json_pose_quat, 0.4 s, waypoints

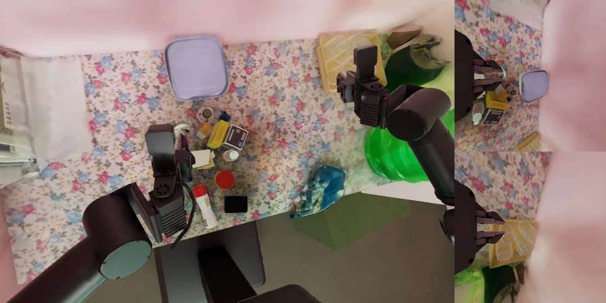R 501 -436 141, 57 -35 -74, 1 -90 44, 17. L 380 114 176, 62 -20 -76, -10 -98 18, 15. Camera 327 145 782, 1 -24 -97, -18 -96 24
{"right": {"position": [0.501, -0.436, 0.141], "rotation": [0.212, 0.930, 0.070, 0.291], "gripper": 0.017}, "left": {"position": [0.380, 0.114, 0.176], "rotation": [0.100, 0.938, -0.020, 0.333], "gripper": 0.015}}

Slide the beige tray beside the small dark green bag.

{"done": true}
